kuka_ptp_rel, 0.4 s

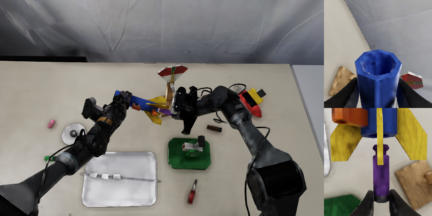R joints 13 108 -79 39 53 -86, 389 -94 167, 21 53 -82, 97 -21 11, 16. L joints -32 94 -51 -31 -17 -52, 417 80 217, 87 -34 -37, 25 -36 90, 39. Camera -4 -3 926, 48 -5 -88, -2 -100 4

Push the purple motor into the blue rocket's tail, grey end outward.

R: PTP_REL {A1 1.41, A2 0.49, A3 -1.79, A4 -0.79, A5 0.27, A6 2.27}
R: GRIP(0.0)
L: PTP_REL {A1 0.02, A2 0.00, A3 0.00, A4 0.00, A5 -0.05, A6 -0.02}
L: GRIP(0.0)
